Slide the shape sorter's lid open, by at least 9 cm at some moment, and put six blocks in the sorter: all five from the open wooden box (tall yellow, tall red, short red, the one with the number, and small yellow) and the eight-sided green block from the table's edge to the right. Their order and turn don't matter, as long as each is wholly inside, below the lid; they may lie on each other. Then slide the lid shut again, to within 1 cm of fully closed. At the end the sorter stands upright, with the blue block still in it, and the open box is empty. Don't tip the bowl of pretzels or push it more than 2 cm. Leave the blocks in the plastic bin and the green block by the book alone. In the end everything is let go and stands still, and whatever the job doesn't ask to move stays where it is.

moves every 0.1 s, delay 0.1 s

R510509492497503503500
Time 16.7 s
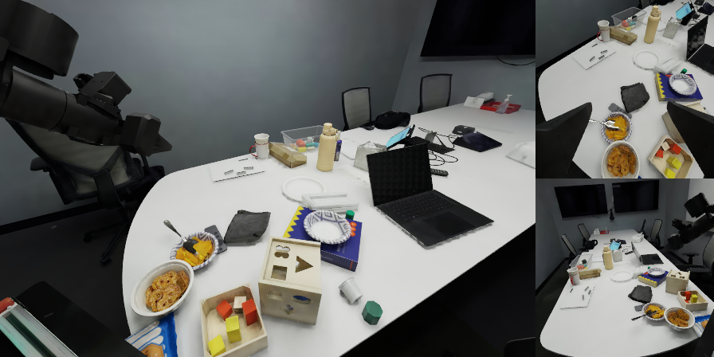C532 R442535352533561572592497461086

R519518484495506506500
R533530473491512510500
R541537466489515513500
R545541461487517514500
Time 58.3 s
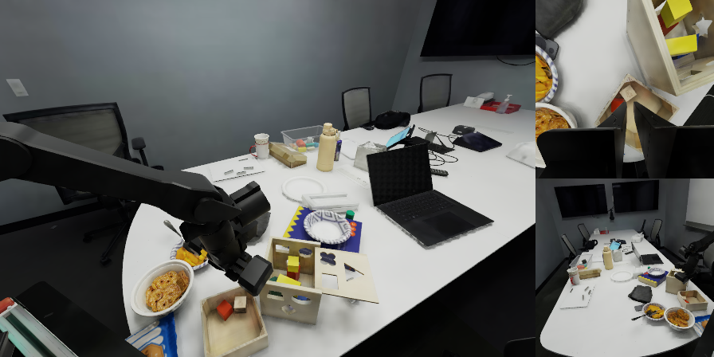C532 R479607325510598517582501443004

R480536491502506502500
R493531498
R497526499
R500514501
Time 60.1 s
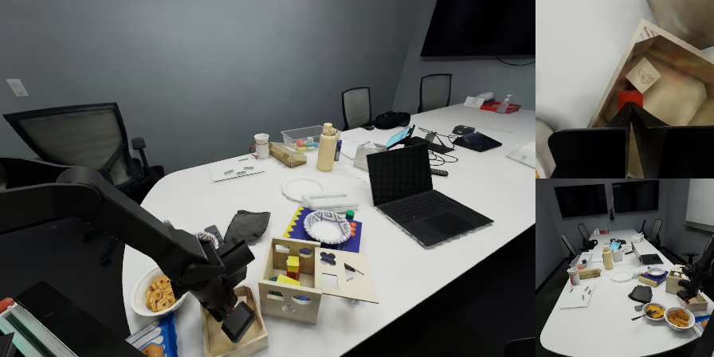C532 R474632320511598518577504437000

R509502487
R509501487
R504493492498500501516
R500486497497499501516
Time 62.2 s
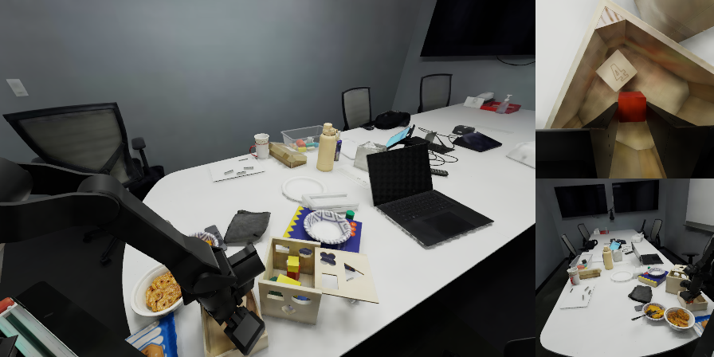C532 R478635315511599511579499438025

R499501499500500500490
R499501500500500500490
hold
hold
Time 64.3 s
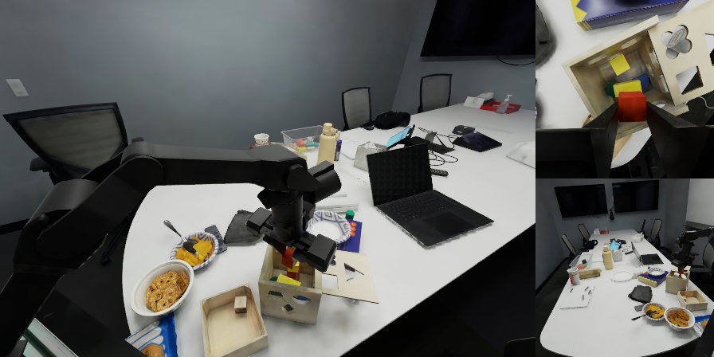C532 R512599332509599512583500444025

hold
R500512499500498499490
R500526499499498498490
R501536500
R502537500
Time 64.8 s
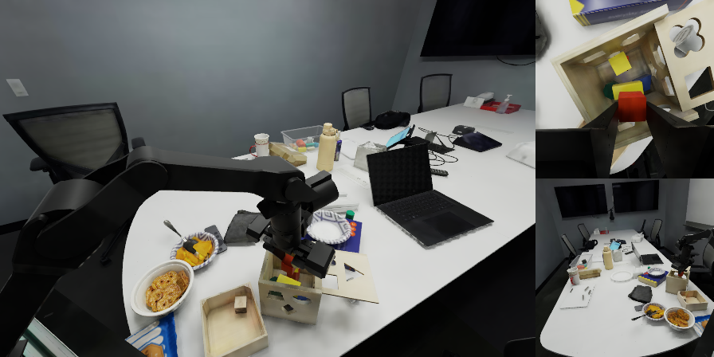C532 R512605331509599512584499446025

R501528500
R500519501
R501512501
R501510501
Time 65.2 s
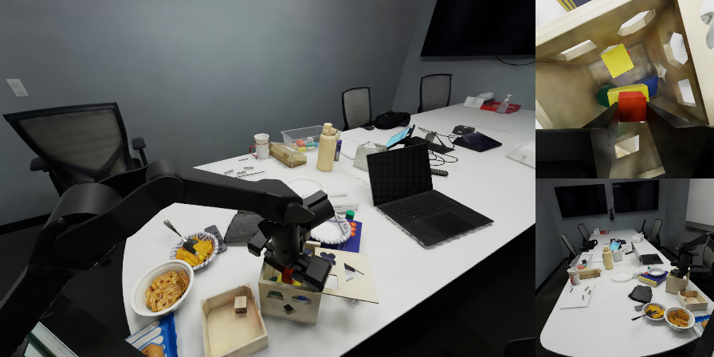C532 R512616331510599511584498446025

R501506499500500500514
R501501500500500500513
R500500500500500500510
hold
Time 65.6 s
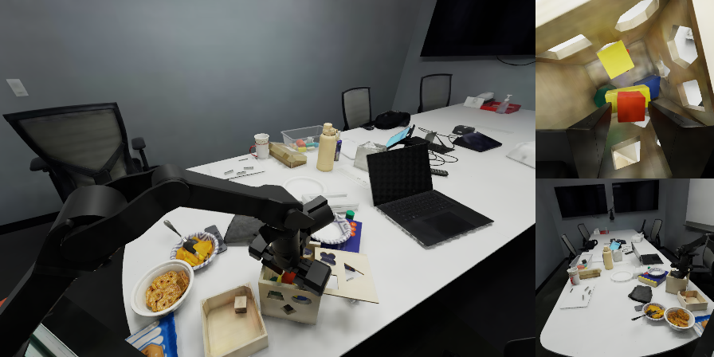C532 R512618331510599511584498446038

hold
hold
hold
R500486501
R500473500
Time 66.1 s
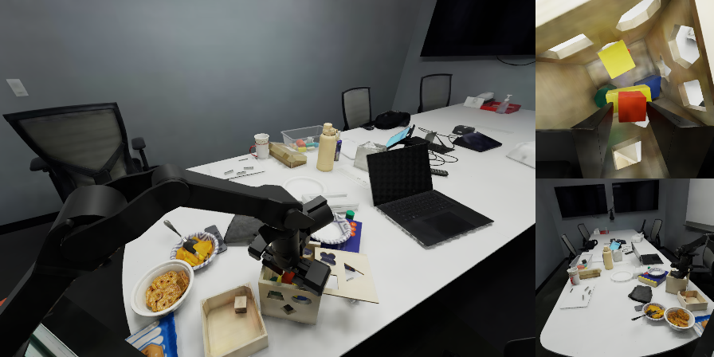C532 R512618331510599511584498446038

R495468499501498499500
R489470498503496499500
R467473493509489496500
R449475488515482494500
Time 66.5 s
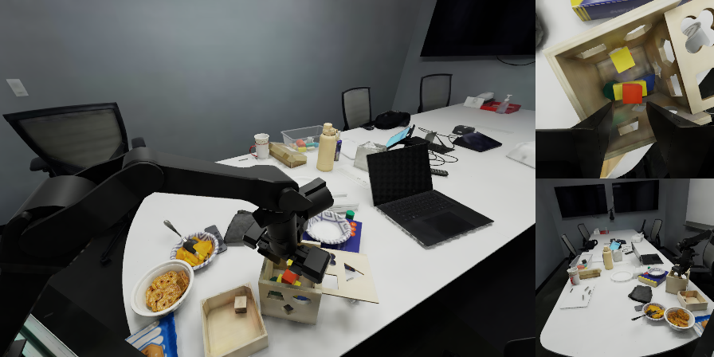C532 R509605331511598515586498449038

R440486486518480492500
R442493487518481490500
R456518491513486492505
R471538493508491494505
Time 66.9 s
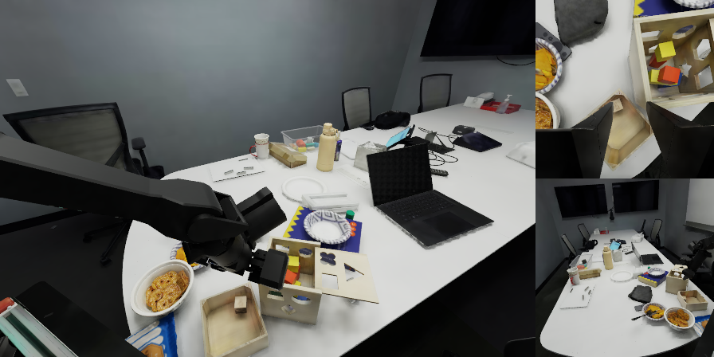C532 R486600325514590541596498472038

R487551497504496497500
R496555499
R500543500
R499530500
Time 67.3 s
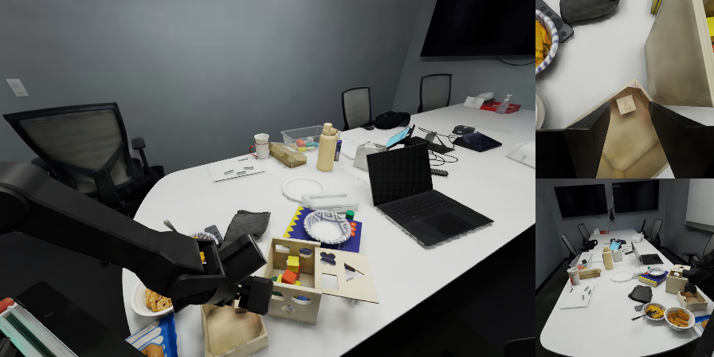C532 R480619323515587547597495477043

R500514500
R500505499
hold
hold
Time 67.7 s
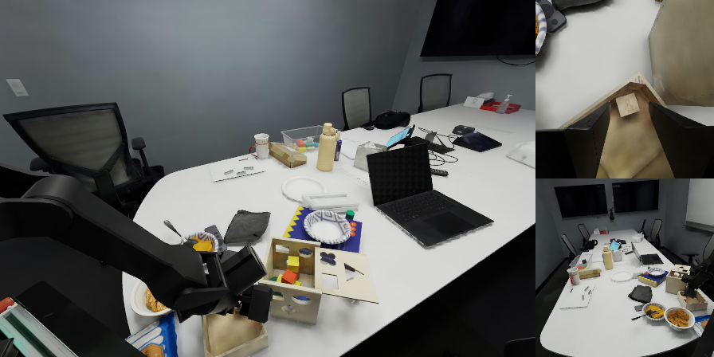C532 R480624323515587547597495477043

R500511499499499500500
R500522499500497499500
R500523499
R499518499
R500513500
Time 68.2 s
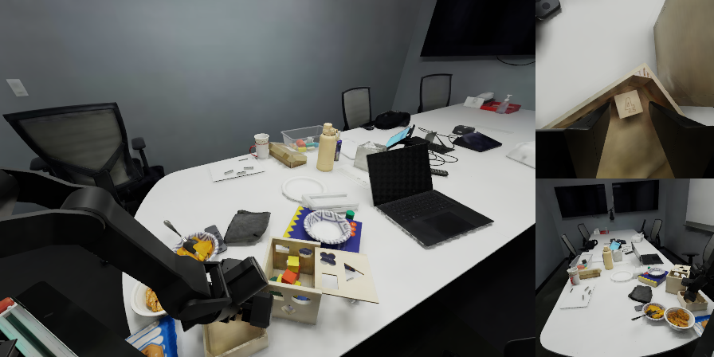C532 R480631323515587547598494480043

R499512500
R499507500500501501473
R500502500500500500473
R500500500500500500485
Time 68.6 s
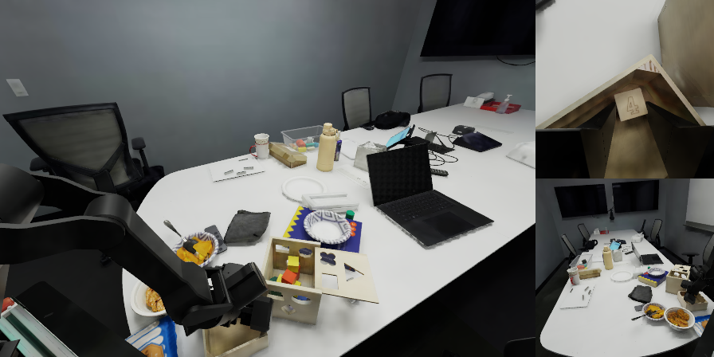C532 R480635323515587547598495480030

R500500500499500500488
R499501500500500500488
R500501500500500500488
hold
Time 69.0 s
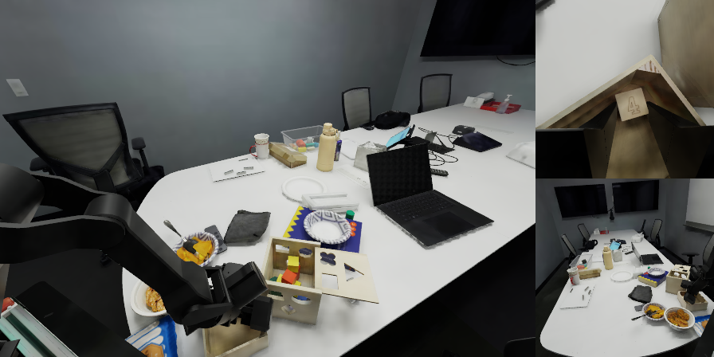C532 R480635323515587547598494480029

hold
hold
R500485500
R500469500
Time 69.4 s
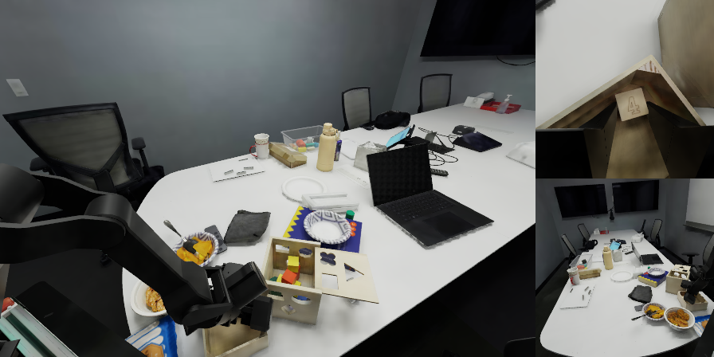C532 R480634323514587547598495480029

R501447500
R501433501
R503427502
R504427503
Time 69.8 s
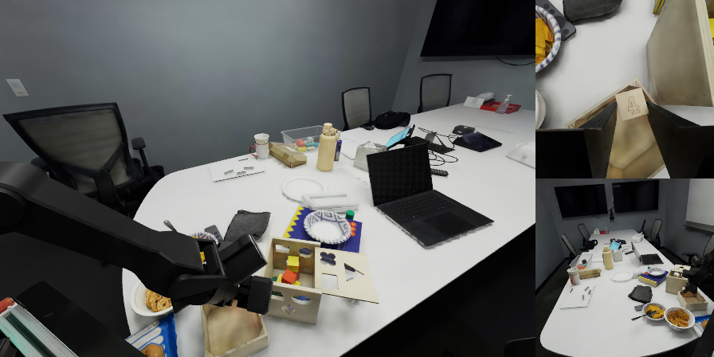C532 R480613323514587547598495480029

R517442510500503499490
R529456516500506500490
R547482525500508500490
R558501531500510500490
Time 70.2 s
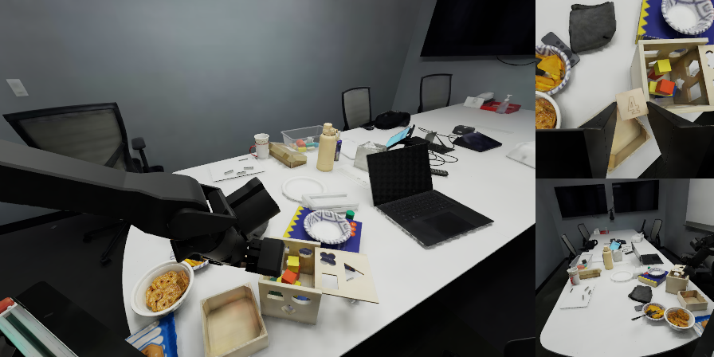C532 R489592328517587546597495475029

R558511531500510499490
R553511529501509499490
R538508522501506499490
R527507515500504500490
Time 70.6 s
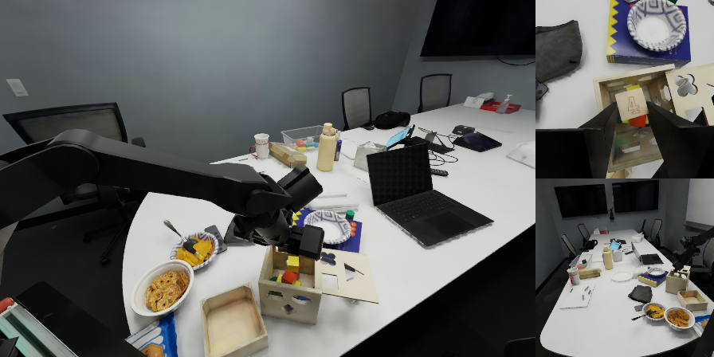C532 R510596340523587544593494463029

R512502507
R504500503
hold
hold
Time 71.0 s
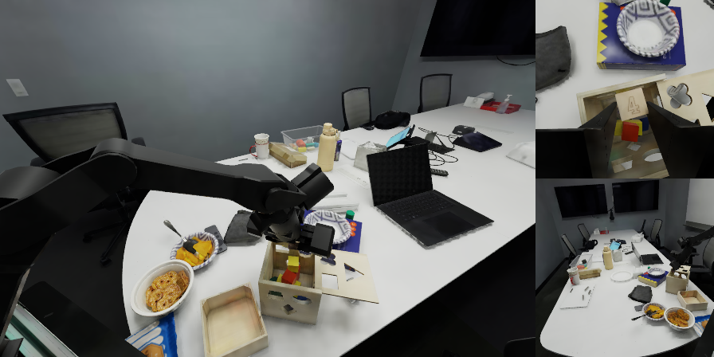C532 R515598343524587543592494461029

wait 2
R501516500499500498490
R502532499498501497490
R501534500
R500528500
R500519500
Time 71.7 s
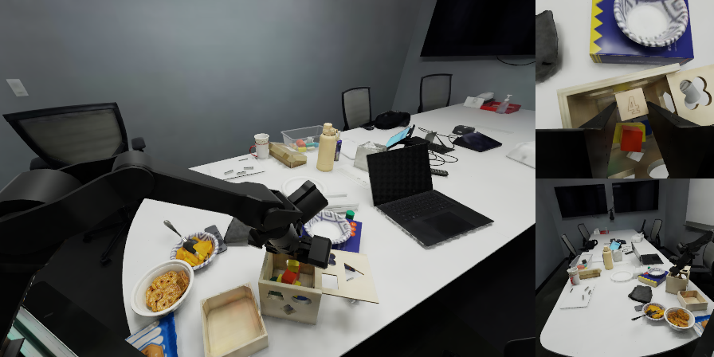C532 R516609342526588541591491460029

R500516500
R501508500500500500514
R500503500500499500511
R499501500500499500508
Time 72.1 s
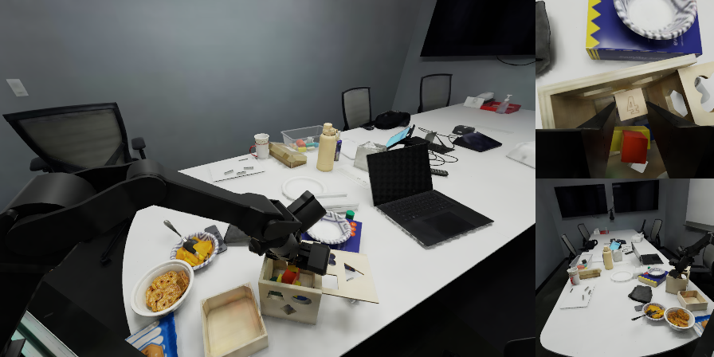C532 R516614343526587541591491460038

R500500500500500500495
R500500500500500500505
R500499500
hold
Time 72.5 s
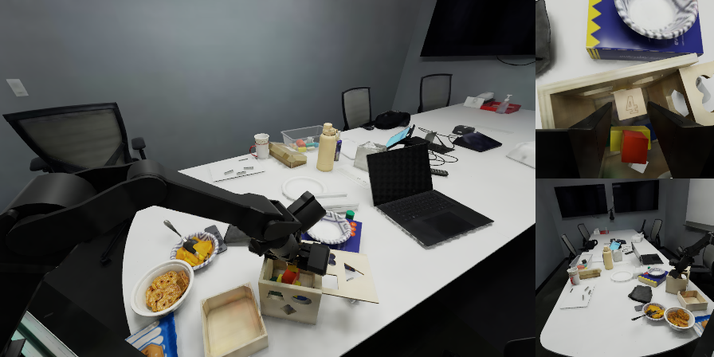C532 R516614342526587541591491460040

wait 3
R500491500
R500482500
R509481493496501500490
R517485487493502500490
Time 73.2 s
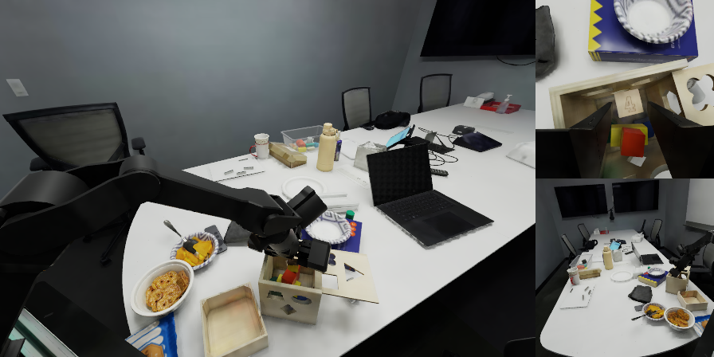C532 R516609342526588541591491460035

R530486477487504499478
R539486470483506499482
R535488474486505499479
R525492481490504499500
